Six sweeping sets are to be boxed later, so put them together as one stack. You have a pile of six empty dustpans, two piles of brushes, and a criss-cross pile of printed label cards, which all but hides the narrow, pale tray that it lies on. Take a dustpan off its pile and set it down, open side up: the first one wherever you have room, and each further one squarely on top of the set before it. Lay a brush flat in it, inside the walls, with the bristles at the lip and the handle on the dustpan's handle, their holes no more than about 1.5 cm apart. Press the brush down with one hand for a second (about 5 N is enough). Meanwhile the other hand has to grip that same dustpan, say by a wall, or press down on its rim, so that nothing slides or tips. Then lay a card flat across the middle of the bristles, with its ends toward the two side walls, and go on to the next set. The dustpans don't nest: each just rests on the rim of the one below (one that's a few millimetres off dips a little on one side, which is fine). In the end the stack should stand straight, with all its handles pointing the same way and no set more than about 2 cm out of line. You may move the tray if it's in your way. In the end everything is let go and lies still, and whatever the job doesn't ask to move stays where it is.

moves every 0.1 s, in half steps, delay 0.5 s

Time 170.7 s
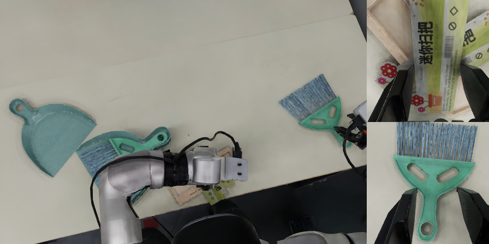C574 R597724315457573552577500564043e598674249 L516731285508600500495500400047e477665275

hold
hold
hold
hold
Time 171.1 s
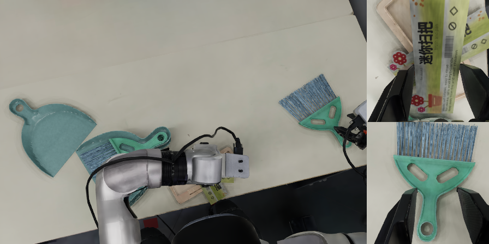C574 R597724315457573552577500564043e598674249 L515725285508600500495501400047e477661274

hold
hold
hold
L484482499500508502500
L466464495499516504500
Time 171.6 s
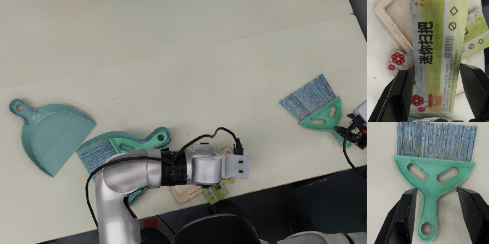C574 R597724315457573552577500564043e598674249 L515724285508600500495501400047e476660274

L442442496501528504500
L426436490501538506500
L420446491501542506500
L423462487501542506500
L441480491499532504500
L438486493499534504500
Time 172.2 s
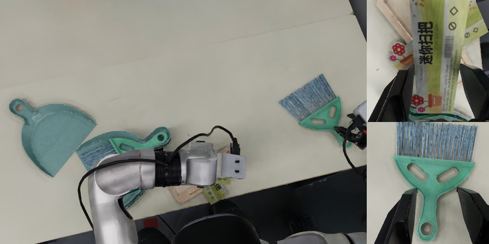C574 R597724315457573552577500564043e598674249 L510718284507600499488500401047e471655272

L433490496500538502500
L443492500502530502500
L442498496501534504500
L433502496499538504500
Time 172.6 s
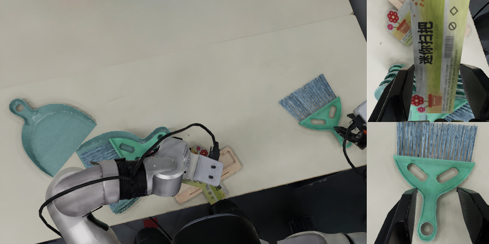C574 R597724315457573552577500564043e598674249 L497709284506600499469501405047e459645263

L441502500500528502500
L441508500498532502500
L431510499498534500500
L440508501498526500500
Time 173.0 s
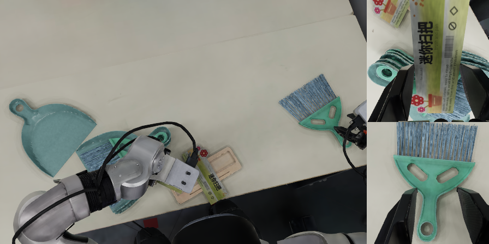C574 R597724315457573552577500564043e598674249 L487706283506600498452501412047e450645255

L441510500498530502500
L434514500496534499500
L425516498496536499500
L431514499496534499500
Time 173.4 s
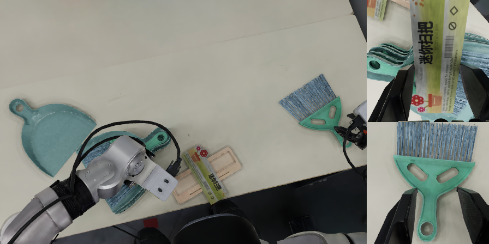C574 R597724315457573552577500564043e598674249 L476706283506600498437502422047e445647249

L457522499498522500500
L478532499498510500500
L493534496
L496530499
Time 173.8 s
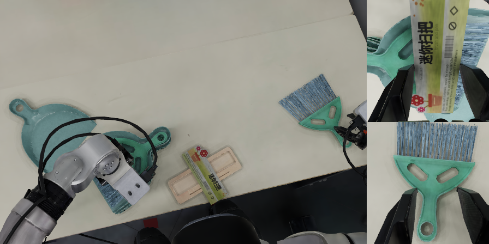C574 R597724315457573552577500564043e598674249 L465708283506600495424502435047e441650245

L498522500
L498516498
L497510497
L498508498
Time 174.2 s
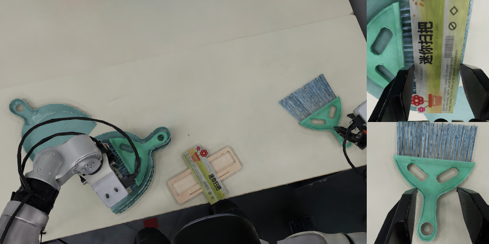C574 R597724315457573552577500564043e598674249 L460712283506600494418502443047e441652245

L498506498
L498506498
L498504498498498500514
L498502500500498500510
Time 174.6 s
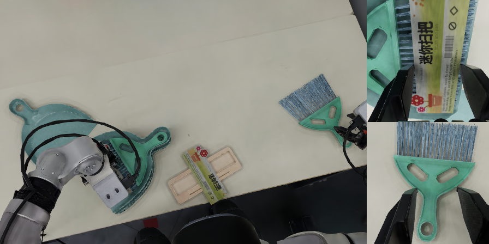C574 R597724315457573552577500564043e598674249 L460714284506600494418502443047e441653245

L500502500500500500505
hold
hold
hold
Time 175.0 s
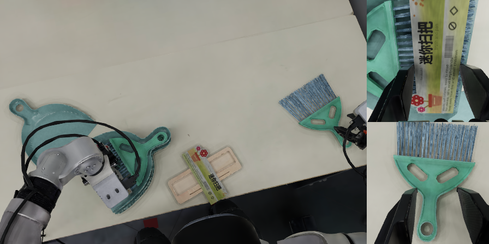C574 R597724315457573552577500564043e598674249 L460715283506600494418501443050e441653245

hold
L500490500
L500480500
L500454500
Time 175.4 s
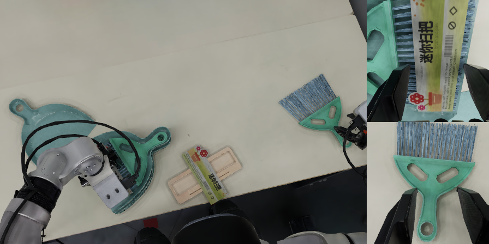C574 R597724315457573552577500564043e598674249 L460715283506600494418501443056e441652245

L502436500
L504450501
L506476501
L504492501
L503494503
L503494503
L503494503
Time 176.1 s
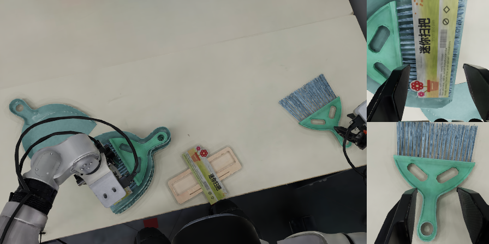C574 R597724315457573552577500564043e598674249 L460707283505600494418501443056e441651244

L502496502
hold
hold
hold
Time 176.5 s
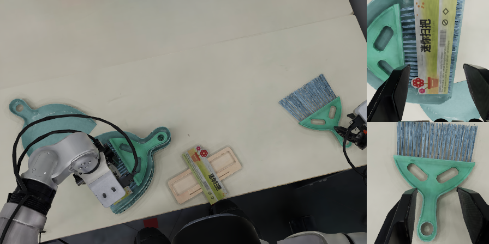C574 R597724315457573552577500564043e598674249 L460707283506600493418501443056e441650244

L483500504500486500500
L463500508498474500500
L450504512496460499493
L445508511494456499493
L447508509495452497493
L447508507495452497500
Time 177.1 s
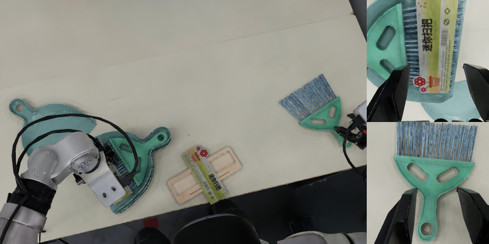C574 R597724315457573552577500564043e598674249 L460706283506600494419502442056e441650243

L454510506495452495500
L456510507495452495500
L459510508495452495495
L459510508495452495495
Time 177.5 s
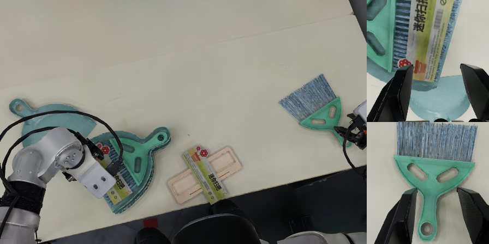C574 R597724315457573552577500564043e598674249 L451706286509599495435502424048e440651243

L464512507495454493495
L466512505495454493500
L468512505495454493500
L470510506495452493500
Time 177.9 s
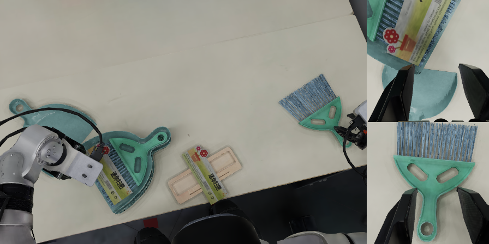C574 R597724315457573552577500564043e598674249 L444707287513599496458502409045e440652243

L470512506498452491495
L471512504498452491495
L472512504498452491495
L472510504499452494500
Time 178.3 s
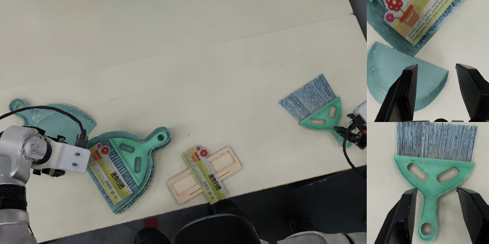C574 R597724315457573552577500564043e598674249 L438709289518598499484502401040e439654243

L472512504500452492500
L473512502500452492500
L475512503500452492500
L477510503502452492500
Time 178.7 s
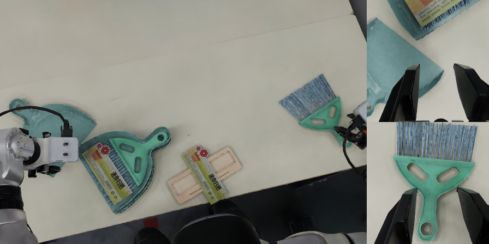C574 R597724315457573552577500564043e598674249 L434710290524597503511501401034e439655243

L475512503502452492495
L477512501504454493495
L481512504504454493500
L481512502504454493500
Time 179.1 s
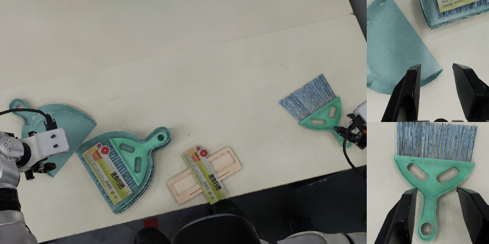C574 R597724315457573552577500564043e598674249 L430711291527596511538501407033e439656243

L483512502504454493500
L482512500506454493500
L482512500505454495500
L484512501505454495500
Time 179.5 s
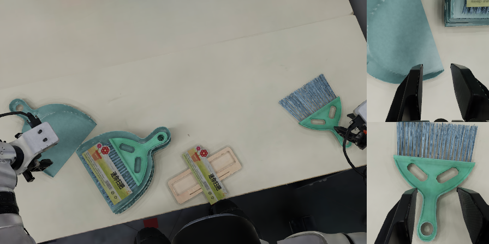C574 R597724315457573552577500564043e598674249 L427713292526594522562501421029e438656241

L484512501505454495500
L484512499505454495500
L484512499507456495500
L486512499507456495500
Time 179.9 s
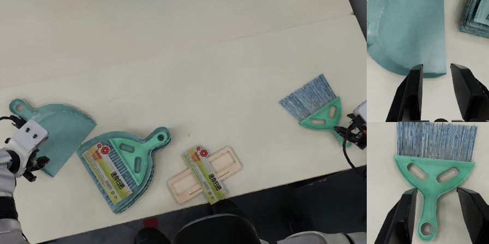C574 R597724315457573552577500564043e598674249 L424714293523592533581501441029e438656239

L486512499507456497500
L488512497507456497500
L486510497509456498500
L488510497509456498500
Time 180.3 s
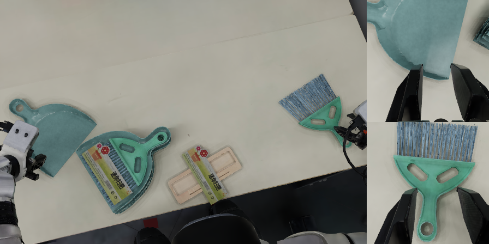C574 R597724315457573552577500564043e598674249 L421715293515589543594501465029e437656237

L488510497508456500500
L489510496508456500500
L489510496510456502500
L490508498510456502500
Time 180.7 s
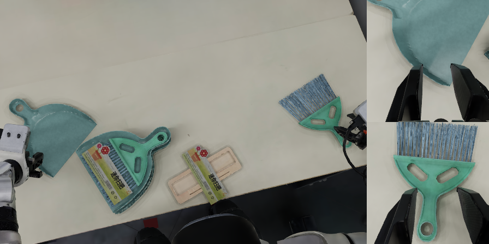C574 R597724315457573552577500564043e598674249 L419717294503586550600501492029e437656235

L490506498510456502500
L489506496510456502500
L492486510517458506500
L490444545532460511500
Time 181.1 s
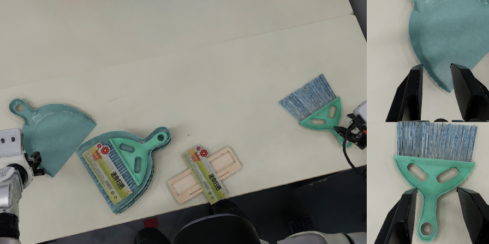C574 R597724315457573552577500564043e598674249 L416718293489583554598501519029e436658232

L483442539530458515500
L478448526523456515500
L483468511515462514500
L485482501512468511500
